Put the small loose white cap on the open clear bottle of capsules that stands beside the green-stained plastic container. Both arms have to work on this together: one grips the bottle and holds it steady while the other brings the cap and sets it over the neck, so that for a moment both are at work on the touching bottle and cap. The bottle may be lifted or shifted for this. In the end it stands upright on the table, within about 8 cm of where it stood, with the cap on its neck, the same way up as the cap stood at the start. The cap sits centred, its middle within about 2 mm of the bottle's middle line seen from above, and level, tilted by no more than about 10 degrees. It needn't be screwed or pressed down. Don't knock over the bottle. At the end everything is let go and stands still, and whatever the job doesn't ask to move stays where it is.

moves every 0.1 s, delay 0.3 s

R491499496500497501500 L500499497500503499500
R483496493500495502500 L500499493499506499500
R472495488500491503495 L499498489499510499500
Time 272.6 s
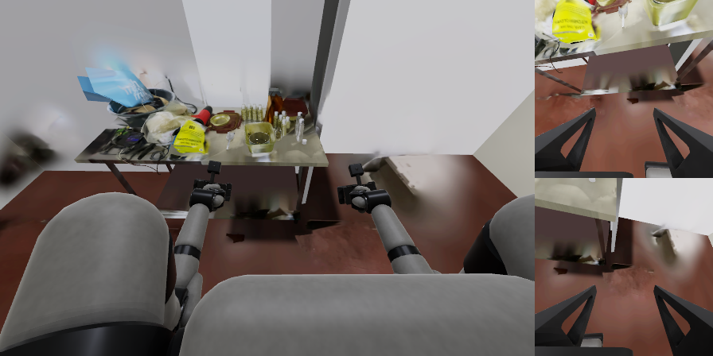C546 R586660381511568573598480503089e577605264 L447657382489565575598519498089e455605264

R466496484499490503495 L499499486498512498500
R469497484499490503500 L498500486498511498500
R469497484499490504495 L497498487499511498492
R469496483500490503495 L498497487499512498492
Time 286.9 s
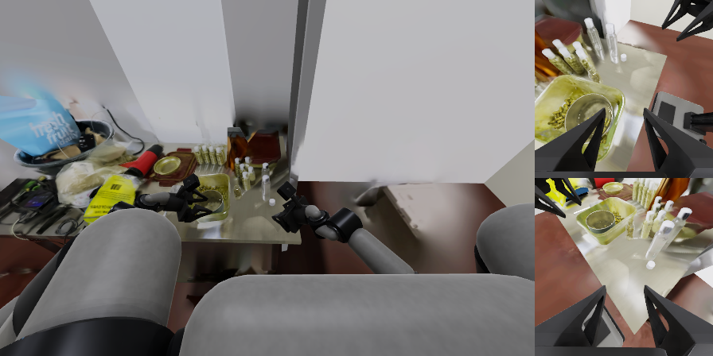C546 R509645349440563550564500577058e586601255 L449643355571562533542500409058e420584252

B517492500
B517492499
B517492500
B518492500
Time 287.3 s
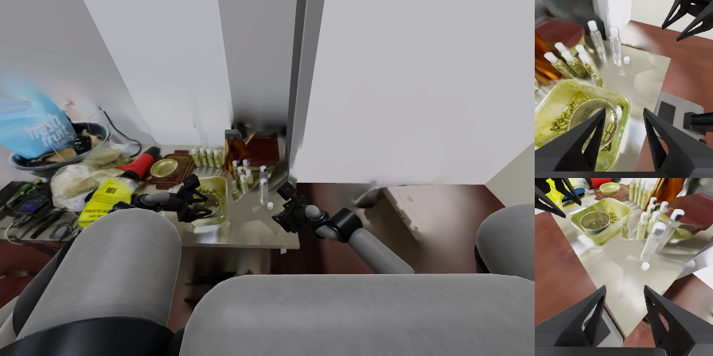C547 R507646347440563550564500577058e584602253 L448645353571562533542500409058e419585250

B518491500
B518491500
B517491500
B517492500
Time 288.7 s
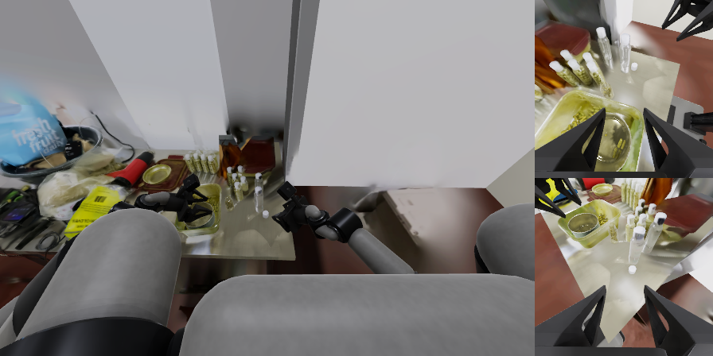C546 R508643347439562550564500577058e584600253 L448643352571563532542499409055e421582252

R488524514499501501494 L512502536499506505495
R488520514500500501495 L511498529500505504496
R489517512501500501495 L509499520500503502495
R491516509 L507500513500502501500
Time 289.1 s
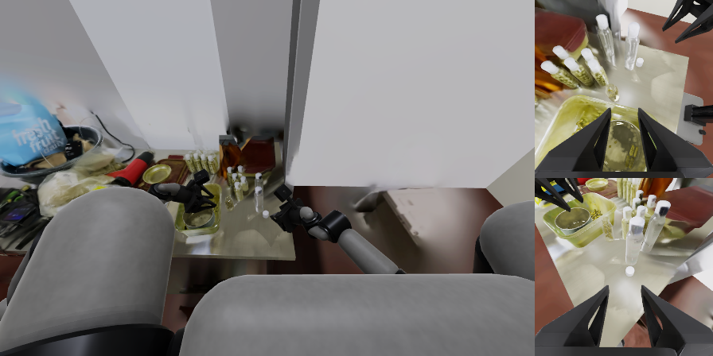C546 R506653352441563551566500576049e579601256 L452647363568569525535499406041e425582263

R492513507 L505503508500502501500
R494509507 L505503506500502502500
R496505505 L504501505
R497504504 L503499503
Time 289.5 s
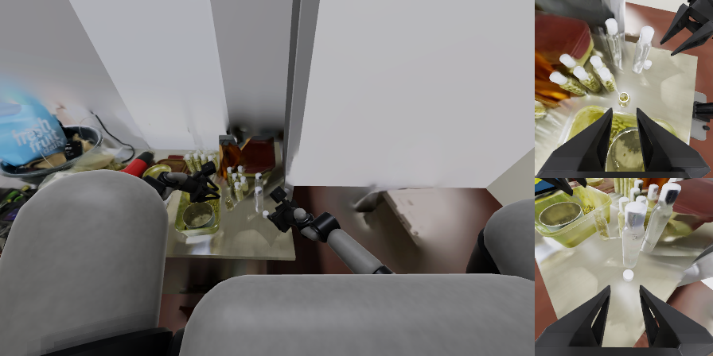C546 R502660356441562552566500575045e573603259 L453647369567571523532500405036e429581272

R497506503500500500500
R498507503
R498506504
R499506506
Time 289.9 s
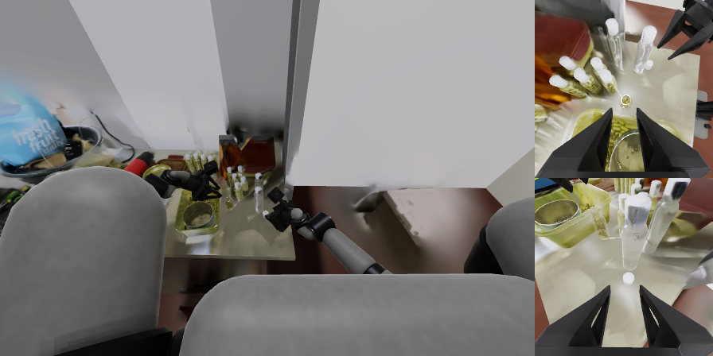C546 R501662357441562552566500575045e571603261 L454647371566572523532501405036e430581273

R499504505
R500502503
hold
hold
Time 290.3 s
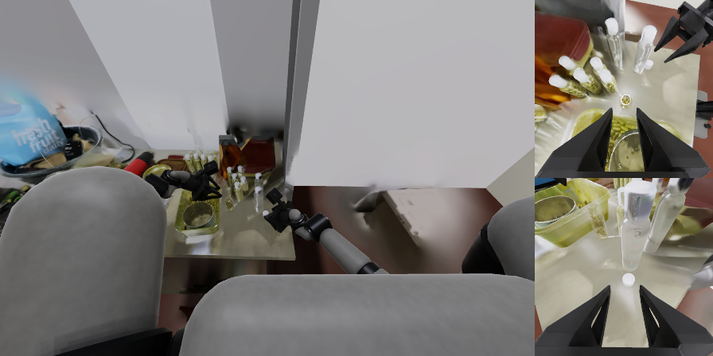C546 R500664359441562552566500575045e569603262 L454647371566572522531501405036e430581273

hold
R499506504 L505507501
R496511508 L509513502
R493512509 L514516502
R492509509500501500500 L513513504
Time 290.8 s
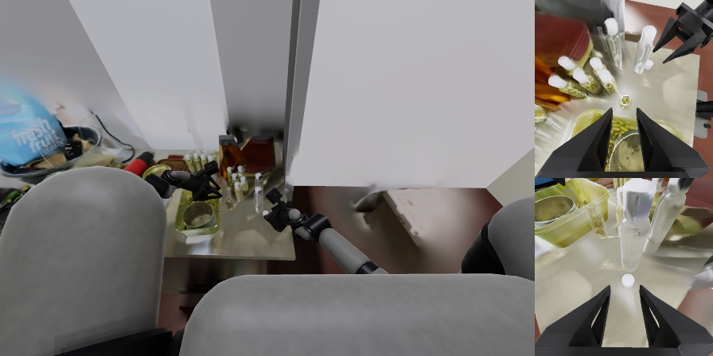C546 R500665359441562552566500575045e567603263 L454648371566572522531500405036e431581274

R493506508 L509509505
R495505506 L507506505
R498505506 L506506504
R500504504 L504504503
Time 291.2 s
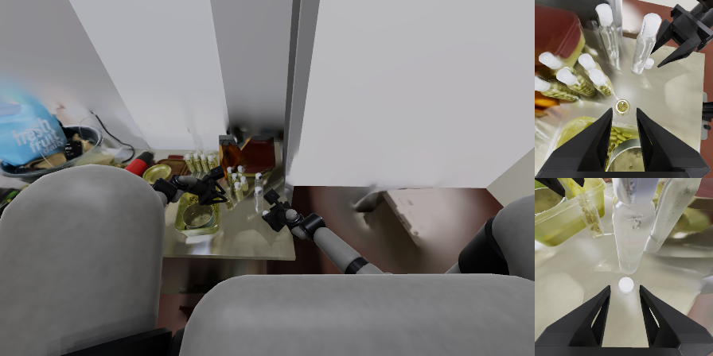C546 R497670362441562552566500575045e563602267 L459654371566572521531499405036e435583276

R499503504 L503503503
R497503504 L503504503
R497504504 L504505503
R497504504 L505505503
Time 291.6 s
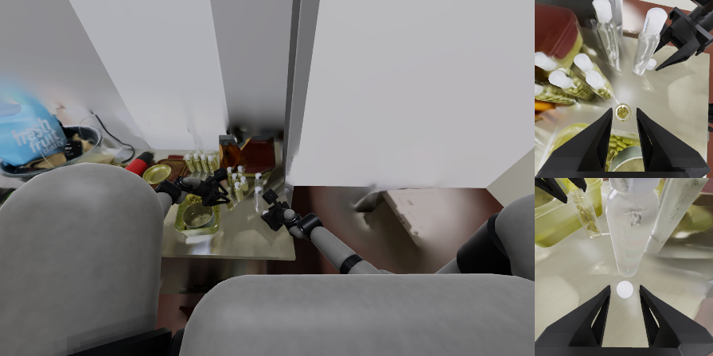C546 R496672364441562552566500575045e561602269 L461656371566572521531499405036e437583278

R499502502500500500495 L503502503501500499495
R500501501500500500495 L501499503501500499495
R500500500500500500492 L499498502501500500492
R500500500500500500492 L498498502501499500492
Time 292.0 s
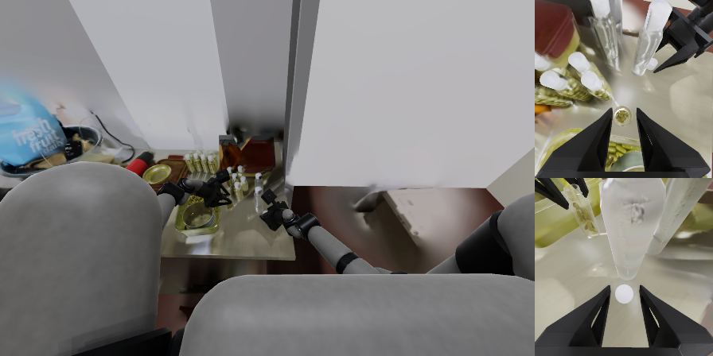C546 R496673365442562552567500575043e559601270 L463658372566572521531499405034e438584279

R500500500500500500492 L498498502501499500492
R500500500500500500492 L498499501500499500492
R500500500500500500492 L499498502500500500492
R500500500500500500492 L499499501500500500492
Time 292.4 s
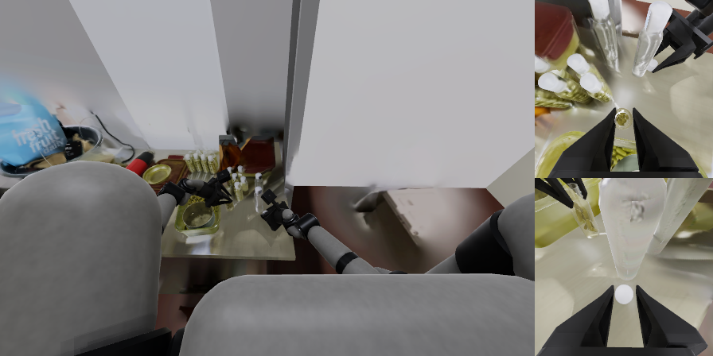C546 R496673365442562552566500575031e559601270 L463658372567572521530499405022e439584279

R500500500499500500492 L499499501501500500495
R500500500499500500495 L499499501500500500495
R500501500500500500495 L500500500500500500506
R501501500500500500506
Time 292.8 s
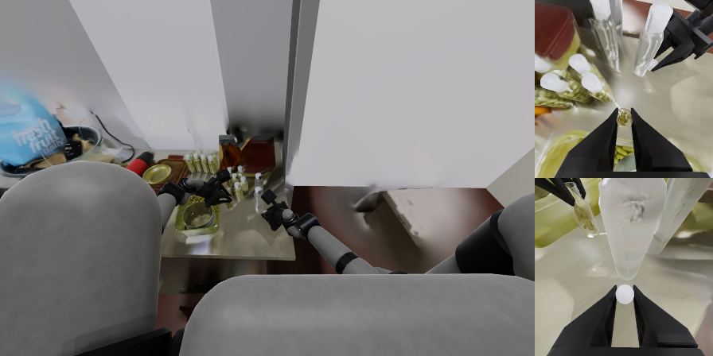C546 R495673365441562552566500575024e559601270 L463658372567572521531500405019e439584279

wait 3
L501495499500496500500
L503489499500493500500
L503493498500488501500
L502502495499484501500
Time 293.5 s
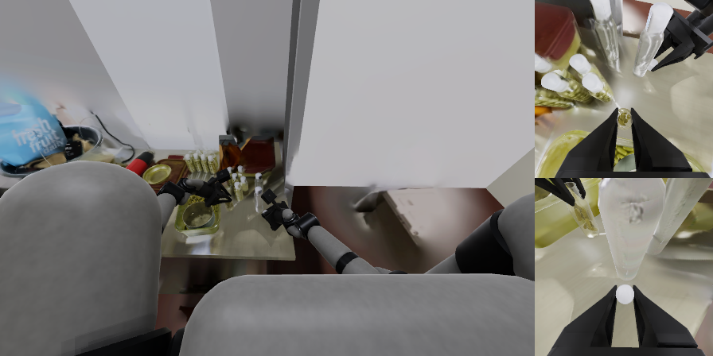C546 R496673365441562552566500575024e559601270 L463657373566571523533500406019e438584277

L504506493498482500500
L504506493498482500500
L503503496499482500500
L502502498500482500500
